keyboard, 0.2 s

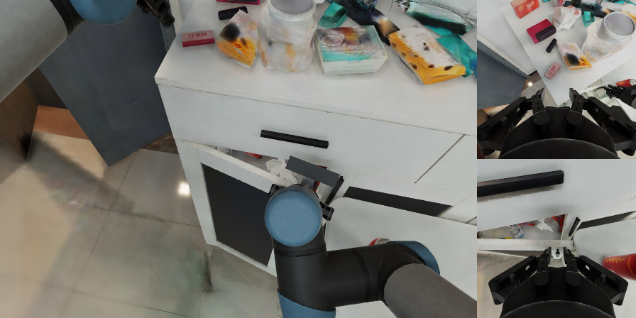R 144 622 302, 25 83 49, 90 -1 -44, 28. L -146 306 510, 33 88 34, 71 0 -70, 54. Camera 1044, 0 84 55, 100 0 0

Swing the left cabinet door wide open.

R> d2 r6 w8 k2 q1 j1 L> d1 f2 w2 e1
